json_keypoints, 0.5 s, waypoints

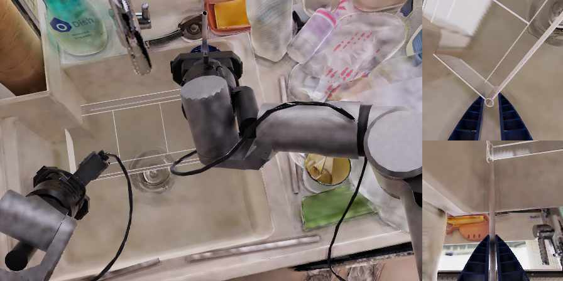R 601 -44 71, 72 -9 -68, 14 99 2, 9. L 428 279 -105, 42 -1 -91, -74 -59 -33, 20. Camera 188 22 910, 26 -5 -96, -19 -98 0
{"right": {"points": [513.8, -33.6, 153.2, 598.7, -58.0, 70.8, 602.7, -29.7, 71.5]}, "left": {"points": [377.6, 279.9, 3.9, 413.0, 267.2, -111.8, 442.7, 290.7, -98.3]}}

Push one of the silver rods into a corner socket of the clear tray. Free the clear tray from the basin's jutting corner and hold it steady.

{"right": {"points": [515.5, -34.5, 144.9, 601.0, -55.1, 62.6, 603.8, -35.3, 63.0]}, "left": {"points": [377.7, 280.0, 4.0, 420.5, 273.1, -108.3, 435.2, 284.8, -101.7]}}
